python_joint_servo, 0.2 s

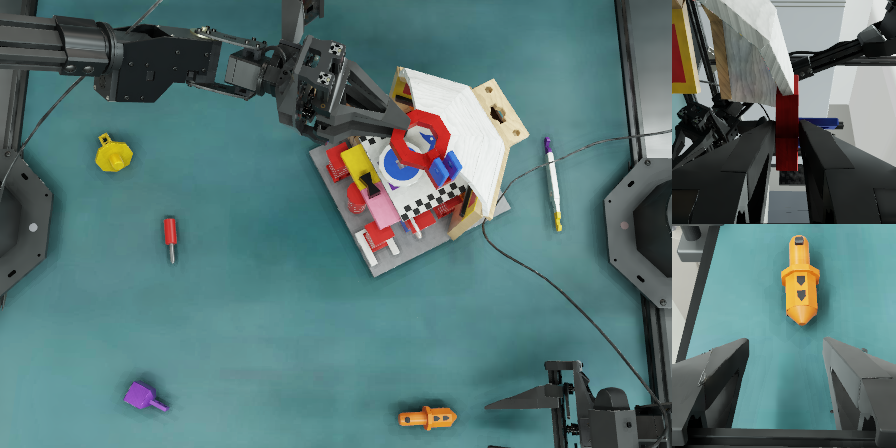R joints 72 15 52 -99 56 156, -249 -201 45, -4 89 -46, 100 3 -4, 42. L joints 23 12 27 -126 53 52, 66 -57 232, -31 -95 -1, 0 -1 100, 12. Camera -158 14 784, 21 -3 -98, 0 -100 3
right.servo_j([1.251, 0.262, 0.899, -1.729, 0.975, 2.726])
right.gripper.move(0.042)
left.servo_j([0.400, 0.209, 0.472, -2.203, 0.928, 0.911])
left.gripper.move(0.012)

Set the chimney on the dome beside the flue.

right.servo_j([1.196, 0.353, 0.910, -1.830, 1.013, 2.786])
left.servo_j([0.400, 0.209, 0.471, -2.203, 0.928, 0.911])
left.gripper.move(0.000)
